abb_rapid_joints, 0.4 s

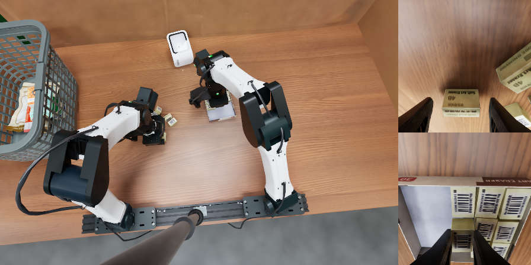R joints 23 131 103 -67 6 -72, 397 -109 37, -1 -13 -99, 100 9 -2, 19. L joints -17 105 58 -41 13 -104, 283 116 25, -2 -25 -97, 100 -7 -1, 51. Camera 20 -10 824, 32 -2 -95, -9 -100 -1
T_ROB_R: MoveAbsJ [22.6,131.2,102.9,-67.4,6.2,-72.2], vmax, fine, tool0;
T_ROB_R: g_MoveTo 19.0;
T_ROB_L: MoveAbsJ [-16.9,104.6,57.6,-40.6,13.4,-104.5], vmax, fine, tool0;
T_ROB_L: g_MoveTo 51.4;

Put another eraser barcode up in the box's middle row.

T_ROB_R: MoveAbsJ [22.7,131.6,103.0,-66.7,6.4,-72.0], vmax, fine, tool0;
T_ROB_R: g_MoveTo 12.3;
T_ROB_L: g_MoveTo 52.3;
